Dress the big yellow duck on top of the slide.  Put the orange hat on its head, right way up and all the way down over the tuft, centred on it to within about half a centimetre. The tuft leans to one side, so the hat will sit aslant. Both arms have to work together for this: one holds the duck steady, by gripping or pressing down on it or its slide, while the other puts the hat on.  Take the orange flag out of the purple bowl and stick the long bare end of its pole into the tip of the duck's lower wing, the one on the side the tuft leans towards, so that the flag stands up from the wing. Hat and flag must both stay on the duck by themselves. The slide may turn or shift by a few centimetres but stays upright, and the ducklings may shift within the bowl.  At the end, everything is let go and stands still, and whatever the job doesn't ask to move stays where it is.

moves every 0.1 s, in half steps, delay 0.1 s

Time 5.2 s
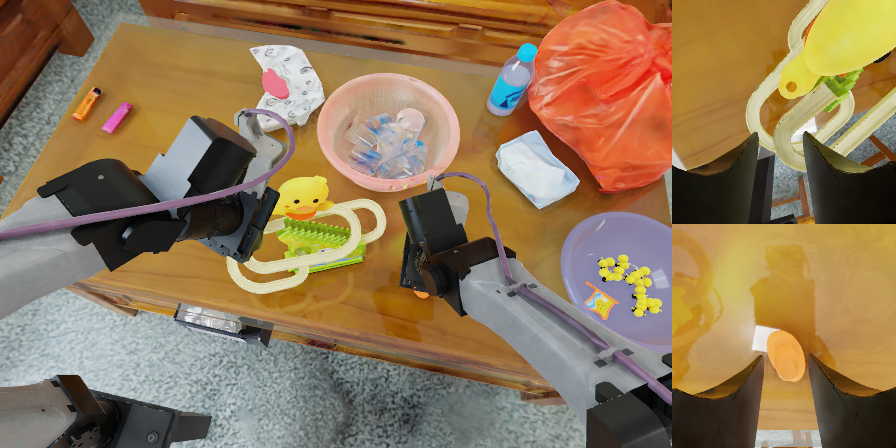C564 R535673305509590543599498483038 L467638311527585545585501448039

L500506500
L500508500
L500506500
L500508500
L500506500
L500506500
L500506500
L500506500
L500506500
L500506500
L500506500
L500506500
L500506500
L500506500
L500506500
hold
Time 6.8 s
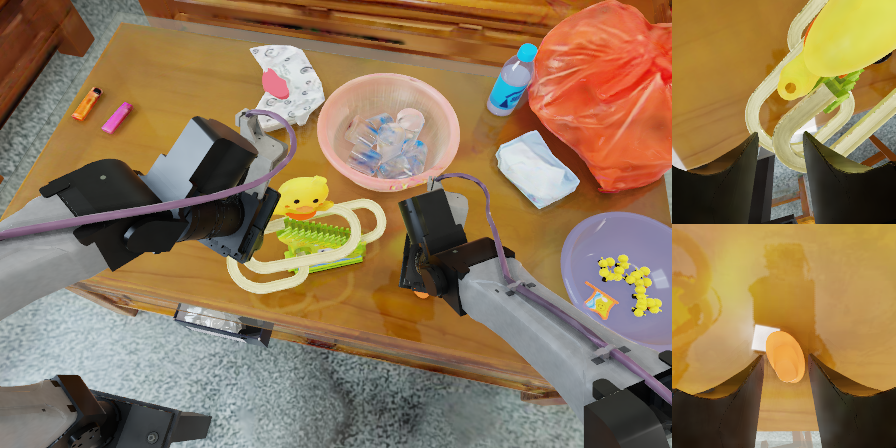C564 R535673305509590543599498483038 L467639311526586545585501448039

hold
R498500502502500500494 L500502500500500502494
R498500502502500500494 L500502500500500502494
R500500500500500500487 L500502500500500500487
R500500500500500500487 L500500500500498500487
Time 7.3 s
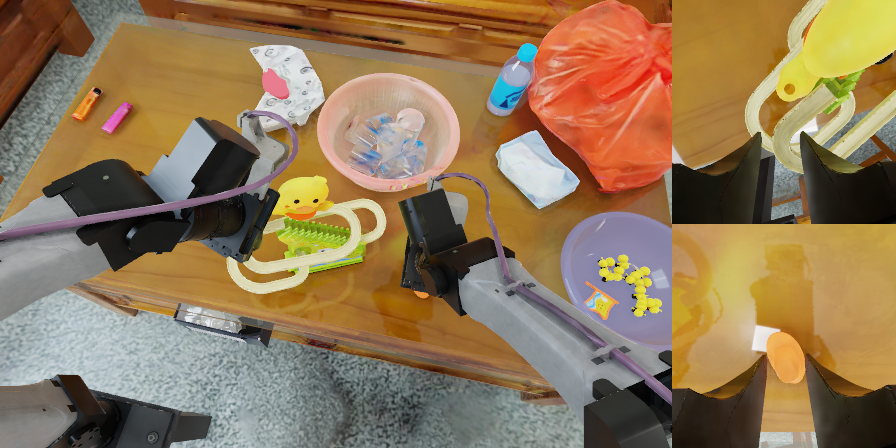C564 R535673305509590543599498483029 L467639311526586545585502448029

R500500500500500500487 L500500500500498500487
R500500500500500500487 L500500500500500500487
R500500500500500500488 L498500502500500500489
R500500500500500500494 L496500503500500500490
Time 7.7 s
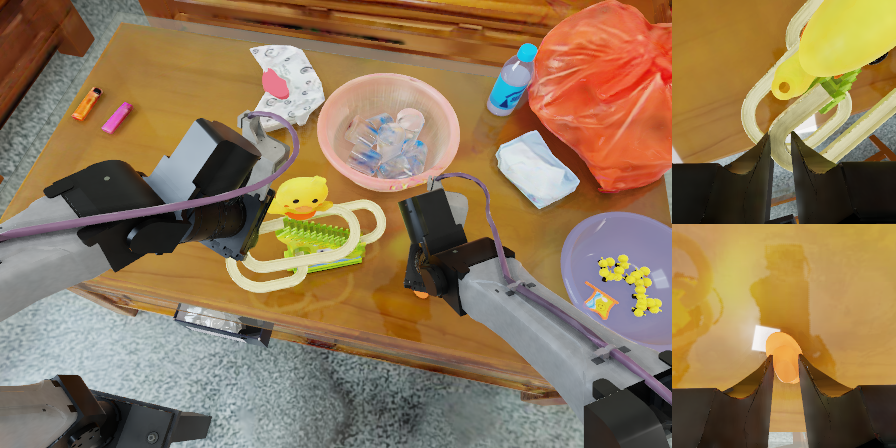C564 R535673305509590543599498483021 L468639311526586544585501448017

R500500500500500500494 L498500502500500500494
R500500500500500500494 L498500502500500500494
R500500500500500500504 L498500502500500500494
L498500502500500500504
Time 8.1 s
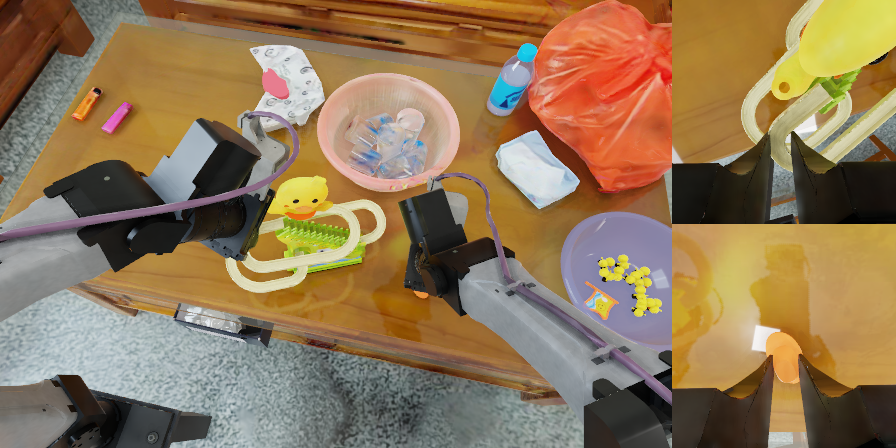C564 R535673305509590543599498483021 L468639311526586544585501448017

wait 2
R499488494 L498502502
R498474490502496502500
R494440477503492504500
R490406465505488507500
R476362475514478514500
R464340488519470519500
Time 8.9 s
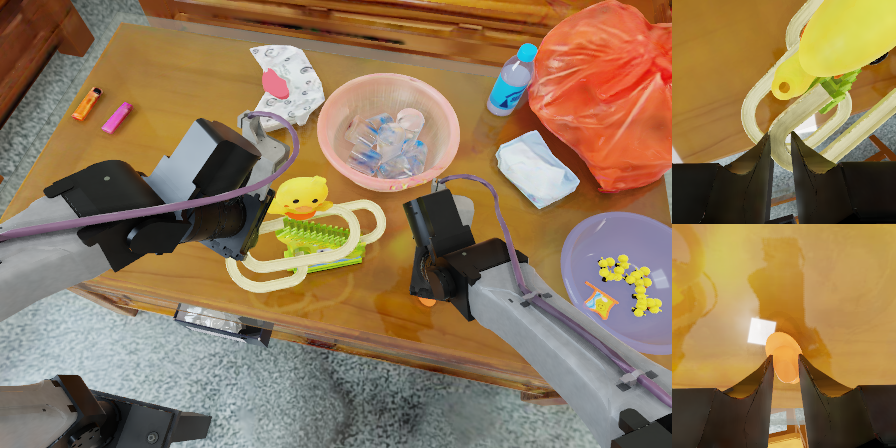C564 R536664299508591541599498486021 L468639311526586544585501448017

R448348516525450529500
R439366534528434538500
R432386543527422540500
R429392552527416542500
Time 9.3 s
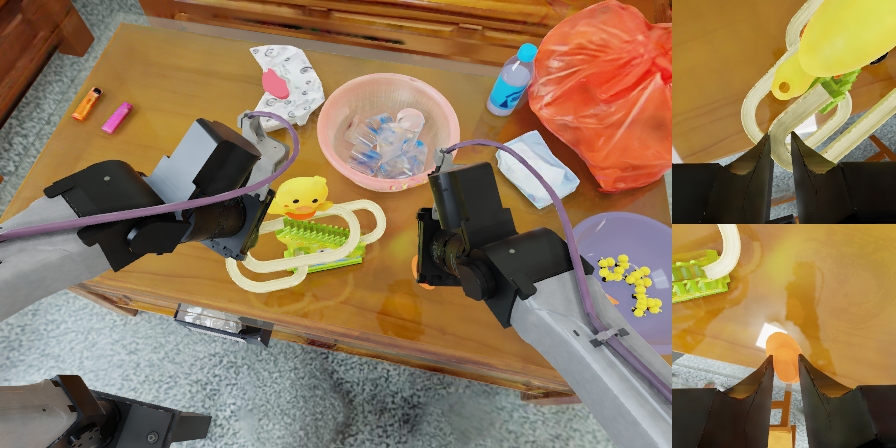C564 R531646303484586549599513510021 L468639311526586544585501448017

R418388557531410544500
R414396558529408544500
R415404550527406542500
R418404543527408542500
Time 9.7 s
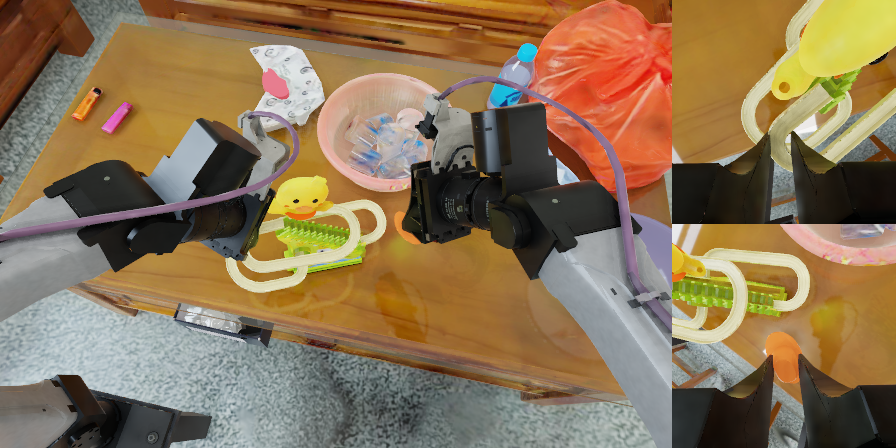C564 R521631315449572546583528549021 L468639311526586545585501448017

R423404538527412542500
R426404534529418542500
R433414527529424542500
R440422520529428540500
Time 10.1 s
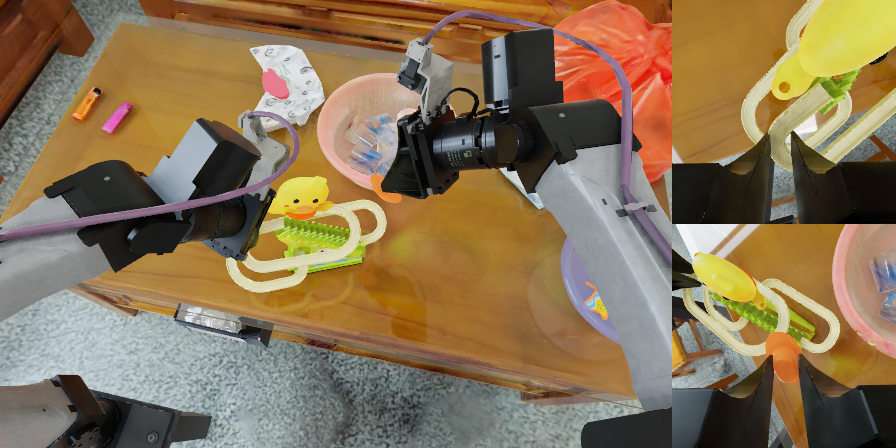C564 R513620324423558527553535577021 L468639311526586545585501447017

R441434513526438536500
R439442514526448534500
R441462499523460529500
R443478487518468524500
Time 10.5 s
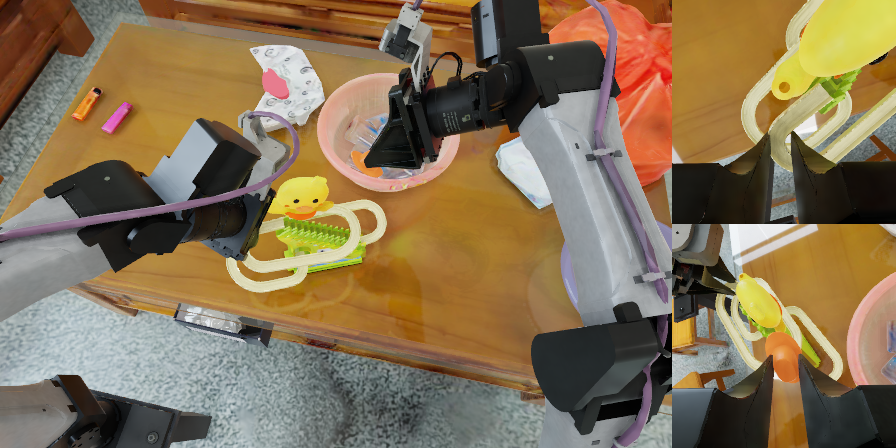C564 R507614328412545512529533590021 L468639311526586545585501447017

R450484478511474519500
R456490475506478515500
R469494481502484512500
R477496485500488510500
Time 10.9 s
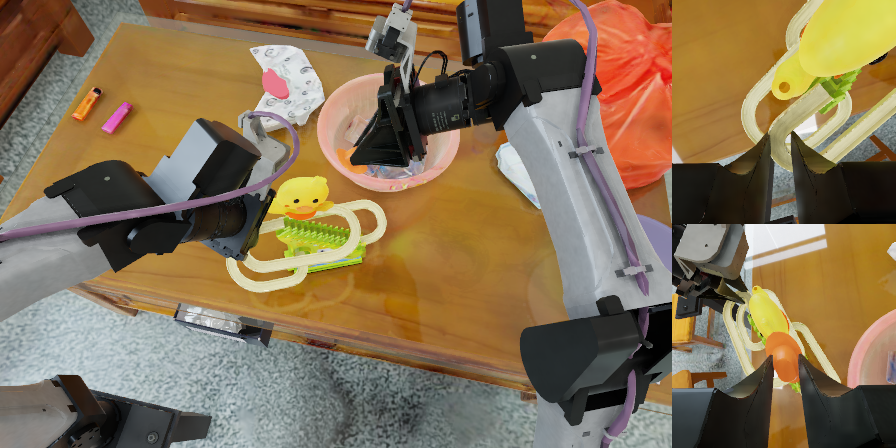C564 R502613327409540507520529594021 L468639311526586545585501447017

R479498485497490509500
R482498487497492507500
R481496485497492507500
R481496485497492507500
R481496485497492507500
R481496485497492507500
R481496485497492507500
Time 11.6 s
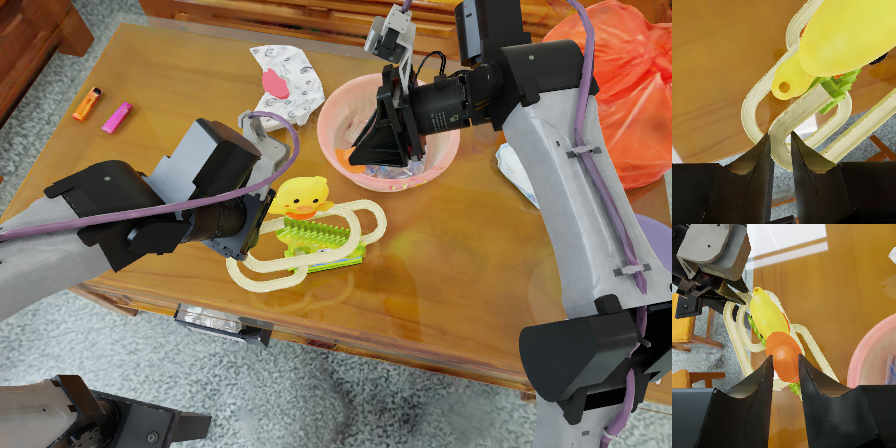C564 R502613327408540506519529594021 L468639311526586545585501447017

R484496488497492507500
R491500491497496505500
R495500497
R498496498
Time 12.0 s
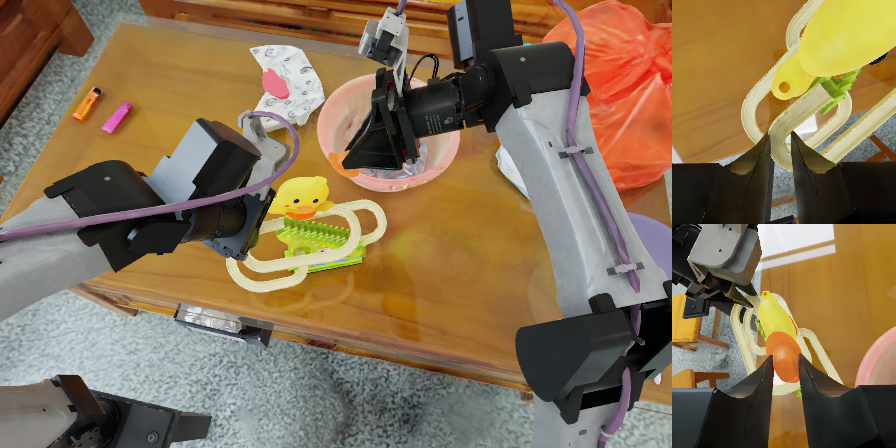C564 R500613326408538503516530594021 L468639311526586545585501447017

R500496498
R500496498
R500496498
R500496498
R500496498
R500496498
R500496498
R500496498
R500496498
R500496498
R500496498
R500496498
R500494498
R500494498
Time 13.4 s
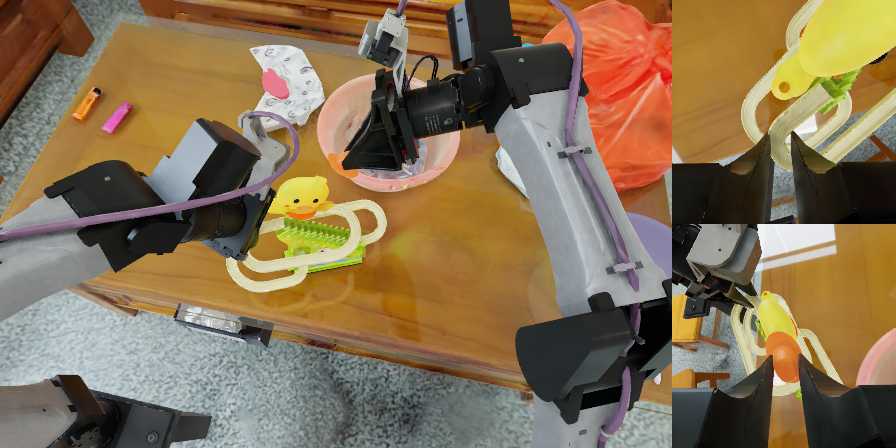C564 R500613326407537503515531594021 L468639311526586545585501447017

R500494498
R493498497502500500500
R487502494504498497500
R482502489
R480498489505498495500
R486496488505500493500
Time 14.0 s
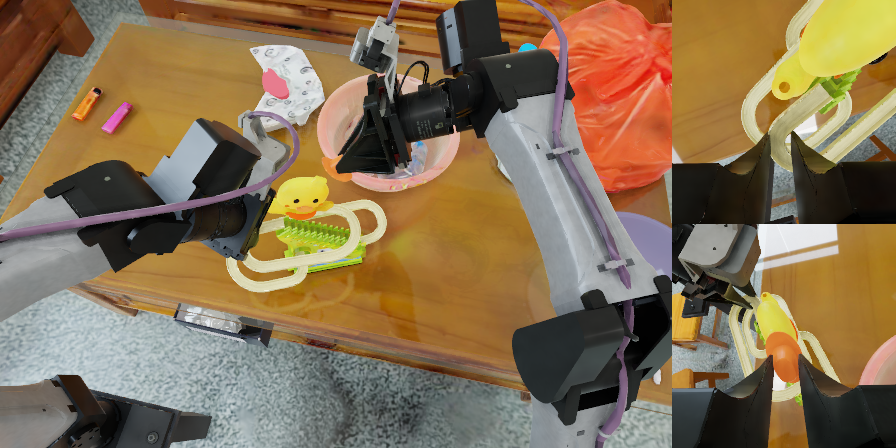C564 R497617325407538501513531594021 L468639311526586545585501447017

R491488491507502495500
R495486493507504495500
R496482490507504495500
R498478488508504497500
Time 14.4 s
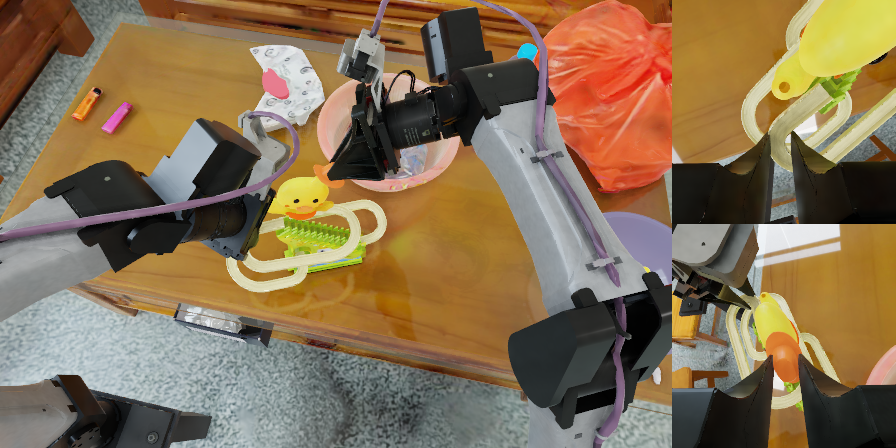C564 R495619325408539500513530595021 L468639311526586545585501447017

R496480486506504497500
R496482488506502497500
R496482488
R496482490
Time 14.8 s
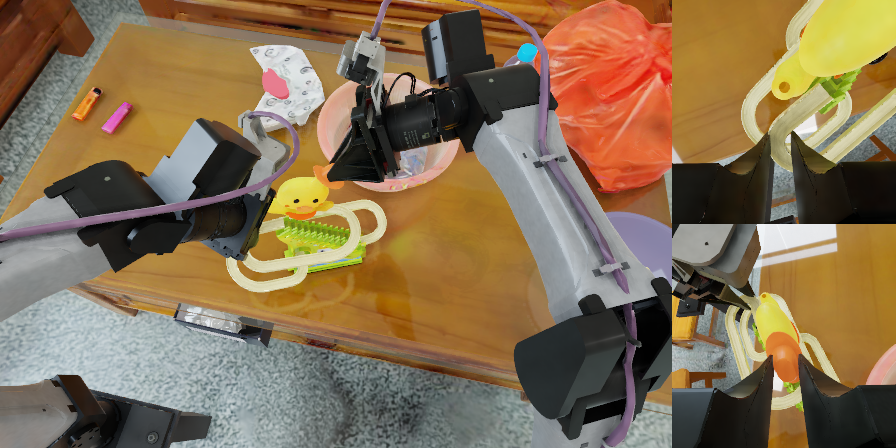C564 R495619324408539502514529595021 L468639311526586545585501447017

R496482490
R496482490
R496482490
R496482490
R496482490
R497482492
R500486498
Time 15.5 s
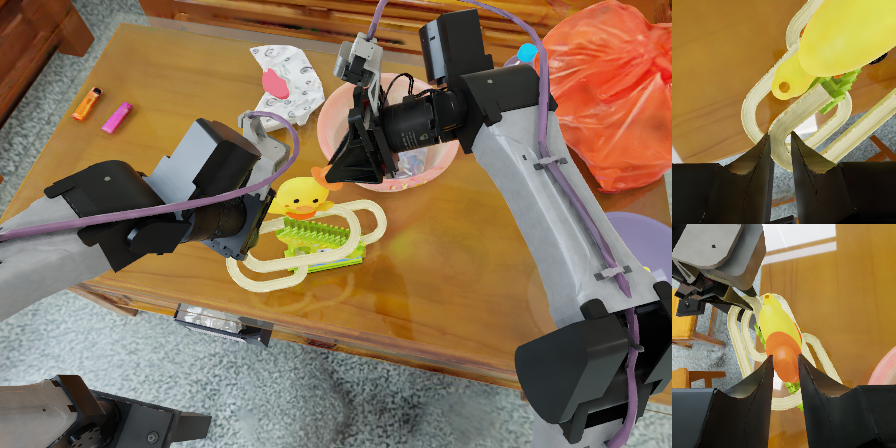C564 R494618323408540502514528595021 L468639311526586545585501447017

R504490501
R509492505
R509492505
R509492505
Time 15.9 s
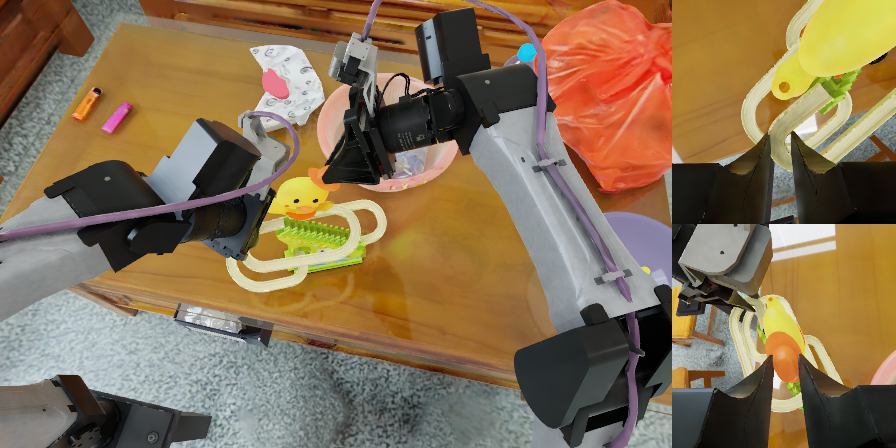C564 R493617323408540502514527595021 L468639311526586545585501447017

R509492503
R509492503
R509492503
R509492505
R509492505
R509492505
R509492505
R509492505
R509492505
R507492505
R509492505
R515484506
R521478507
R526470510
R527468516
R518488522506500501500
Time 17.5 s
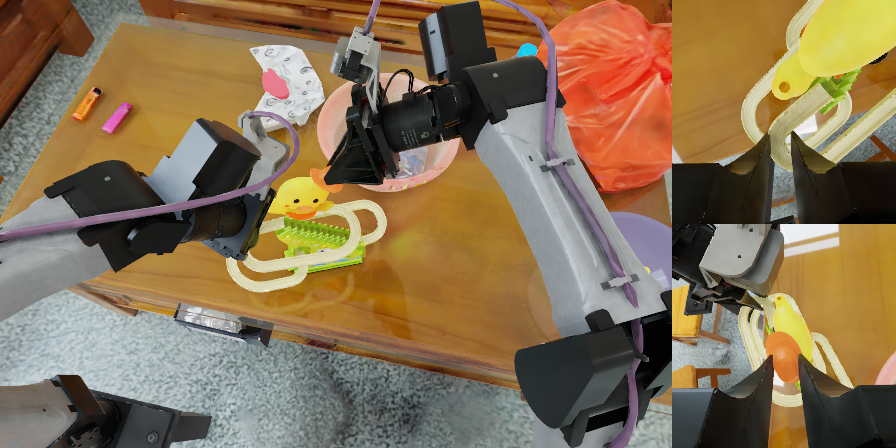C564 R495612321409541501514528595021 L468639311526586545585501447017

R506514523
R497534521
R495540519
R496542515
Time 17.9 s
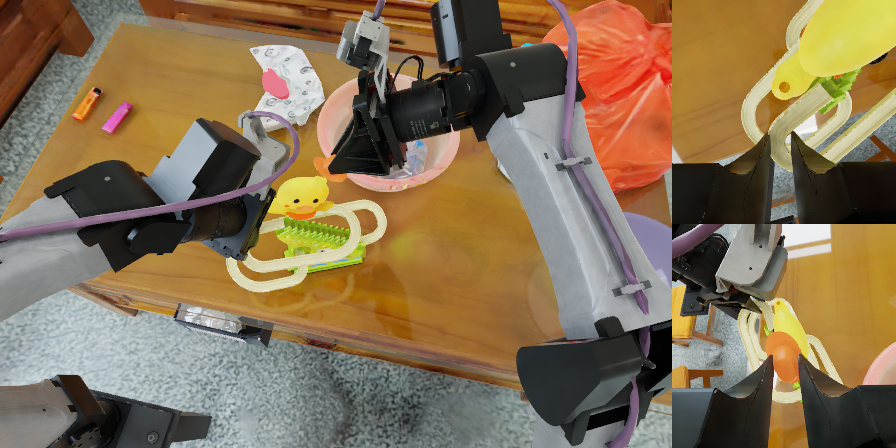C564 R496611322408540503514524596021 L468639311526586545585501447017

R495540509494500499500
R495534505
R494526503
R496516503
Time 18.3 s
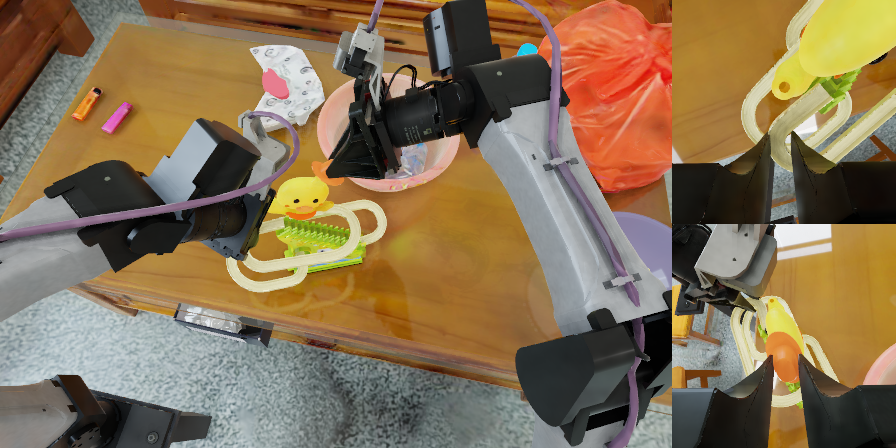C564 R494615323409541502514525596021 L468639311526586545585501447017

R500510502
R503508504
R503506504
R503502504
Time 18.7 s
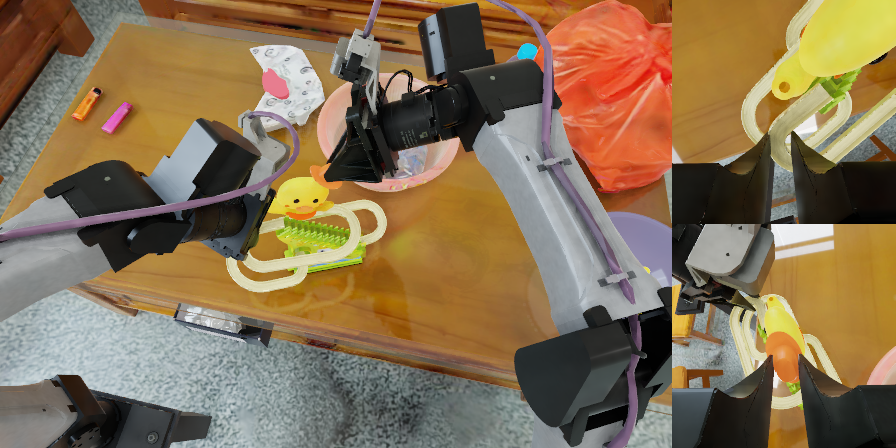C564 R494616323409541502514526596021 L468639311526586545585501447017

R503502504
R503502504
R503502504
R503502504
R503502504
R503502504
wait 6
R498504502
R496506501
R496510501500498500500
R496512499
